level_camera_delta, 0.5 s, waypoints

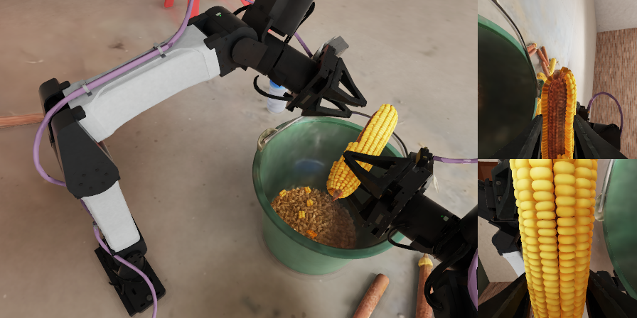R 161 358 263, -66 4 75, 5 100 -1, 46. L 183 333 372, 87 40 -28, 33 -91 -25, 29. Camera 725, 0 79 62, 100 -1 0

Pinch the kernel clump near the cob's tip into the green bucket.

R500500500500500500454 L437523420472495460497
